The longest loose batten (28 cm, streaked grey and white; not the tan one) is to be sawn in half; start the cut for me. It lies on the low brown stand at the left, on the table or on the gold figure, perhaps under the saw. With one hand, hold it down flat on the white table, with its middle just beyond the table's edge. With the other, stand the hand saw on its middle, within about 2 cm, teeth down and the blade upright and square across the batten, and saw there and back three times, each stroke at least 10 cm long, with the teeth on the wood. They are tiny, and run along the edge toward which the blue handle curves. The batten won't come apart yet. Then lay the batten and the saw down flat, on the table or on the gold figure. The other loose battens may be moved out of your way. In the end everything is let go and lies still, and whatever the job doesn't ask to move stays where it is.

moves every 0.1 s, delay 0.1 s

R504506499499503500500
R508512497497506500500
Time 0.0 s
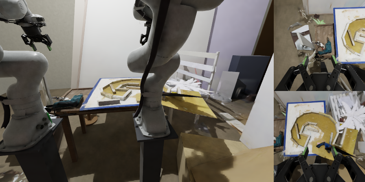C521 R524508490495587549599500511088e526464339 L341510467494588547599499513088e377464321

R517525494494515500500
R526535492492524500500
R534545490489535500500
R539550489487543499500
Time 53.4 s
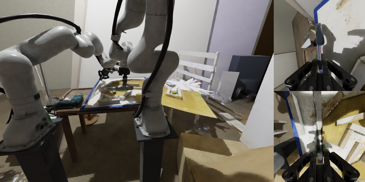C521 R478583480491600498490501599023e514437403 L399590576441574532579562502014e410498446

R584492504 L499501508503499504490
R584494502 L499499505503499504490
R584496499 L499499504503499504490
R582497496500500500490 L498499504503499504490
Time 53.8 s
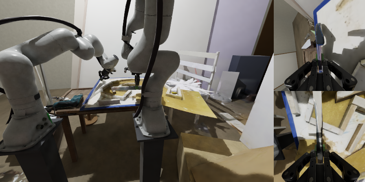C521 R503584484490600499491500600023e518437402 L399591577441573533578562502014e410500447

R579501491500502500490 L498499504502499504490
R576505488500503501490 L498499504502499504490
R565513483499504501490 L498499504502500504490
R556520481500505501490 L498499504502500503490
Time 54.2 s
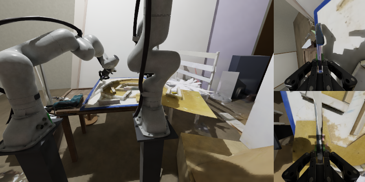C521 R527585484490600499494500600023e522437403 L399592577439572533577563503014e410501448

R539525481500504500490 L497499503
R526529481 L498498501
R513526484 L499498500
R506523488 L500498499
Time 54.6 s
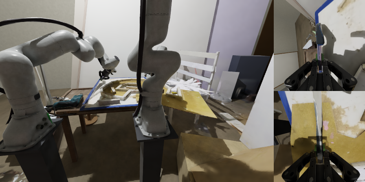C521 R540592480491600499499501600023e525438409 L398592579438570534576565504014e410503448

R501517492 L500499498
R499513494 L500500498
R497508495 L500500498
R497505496 L500500498
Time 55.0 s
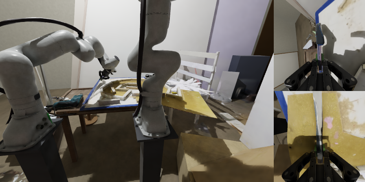C521 R542597478492600499500501600023e526439416 L398591579438570534576565505014e410503448

R496503496 L500500498
R496503496 L500500498
R496502496 L500500498
R496502496 L500500498
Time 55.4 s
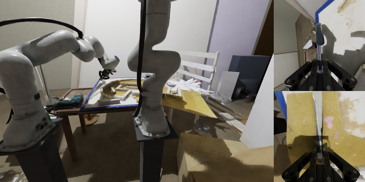C521 R542598478492600500499500600023e526439417 L398591579438570534576565504014e410503448

R496502496 L500500498
R496502495 L500500498
R496502495 L500500498
R496502495
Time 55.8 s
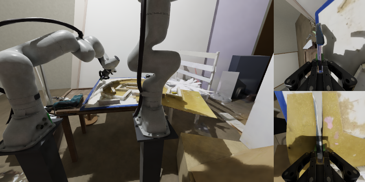C521 R542598478491600500499500600023e526439417 L398591579438570534576565504014e410503448

R497502495 L499500498
R497502495 L499500498
R497502495
R497502495
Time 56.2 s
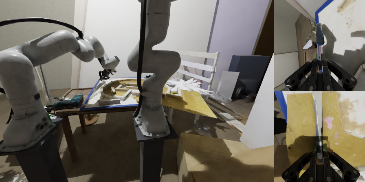C521 R542598478490600500499500600023e526439418 L398592578437570534576565504014e410503448

R497502495
R497502495
R497502495
R497502495499501500524 L500499500500500499525
R497502495499501500524 L500499500500500499525
R497502495499501500524 L501499500500500499525
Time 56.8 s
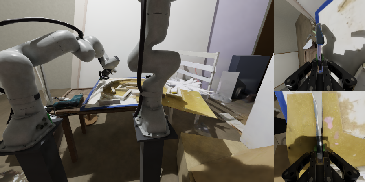C521 R542598478490600500499500600026e526439418 L398591578437570534576565504019e411503448

R497501497499501500517 L501501500500500499516
R500498501 L500504499
R501495504 L500506499
R501495504 L500506499
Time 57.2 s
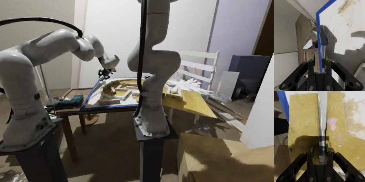C521 R541600476490599498499502600047e526439419 L398590578438570534576565505039e411502448

R501495504 L501505500
R501495503 L501503501
R500495503 L502502501
R500496502 L501502501
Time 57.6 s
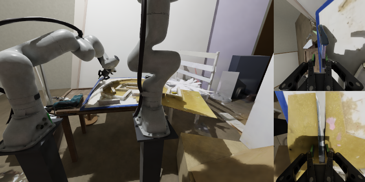C521 R541600477490600499500501600047e526439419 L398591578438570534576565504039e411502448

R500496501 L501502501
R501494500 L502501502
R502492499 L504500502
R503485498500499501519 L508498502
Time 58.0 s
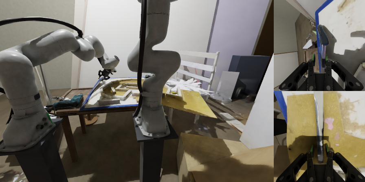C521 R541598478491600500500500600047e526439417 L398591578438571534576565504039e411502448

R504479496499500501519 L512496503
R507467496499500501518 L519491504
R509458496500500501506 L524485505
R509454497 L528475503500499501508
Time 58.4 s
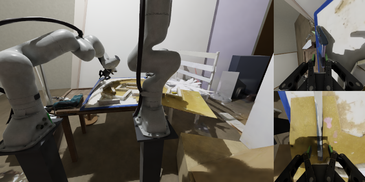C521 R542594478491600499500501600066e526438412 L401591578439571535577564504039e411502447

R509453497 L530467501500499501508
R507462496 L529458494499499501521
R506471496 L527453487499499501514
R504484496 L521452480498499501513
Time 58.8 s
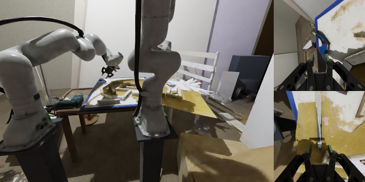C521 R545580478490599501500499600066e523437395 L410582578438570536576564505053e413501446

R502493496 L515453474
R502499497 L507464474
R501502496 L501474475497500502500
R501502497 L497486481497500502500
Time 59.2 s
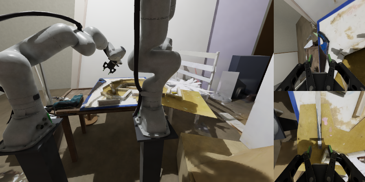C521 R545577478490599502500498600066e522438390 L416569574439571536577564506060e415493442

R502502497 L494493487497500502500
R502502498 L494497492
R502502499 L495498495
R502501500 L497497496
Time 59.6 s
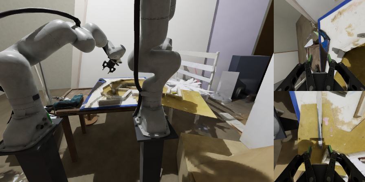C521 R545577477490599500500500600066e522438390 L416567570439571534577564505060e415489439

L498496497
L498496497
L499496497
L499498498
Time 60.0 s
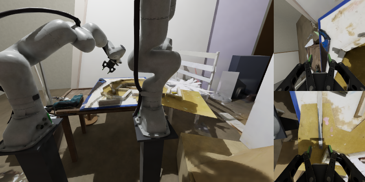C521 R545577477490599500500500600066e522438390 L415567570438571534576565505060e416489439

L499499498
hold
hold
hold
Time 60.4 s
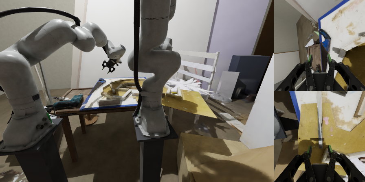C521 R546577477490599500500500600066e522437390 L415566569438571534576565504060e416488439

hold
hold
hold
hold
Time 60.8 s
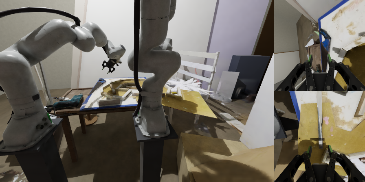C521 R546577477490599500500500600066e523437391 L415566569438570534576565504060e416488439

hold
hold
hold
hold
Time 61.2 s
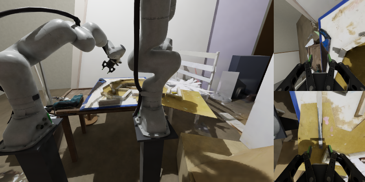C521 R546577477490599500500500600066e523437391 L415566569438570534576565504060e416488438

hold
hold
hold
hold
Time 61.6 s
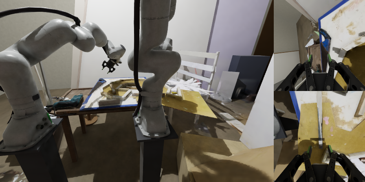C521 R546577477490599500500500600066e523437391 L415566569438570534576565504060e416488438

hold
hold
hold
hold
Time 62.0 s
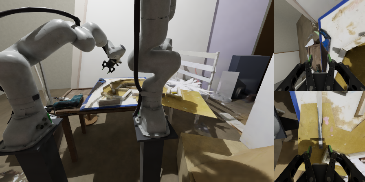C521 R546577477490599500500500600066e523437391 L415566569438570534576565504060e416488438

done
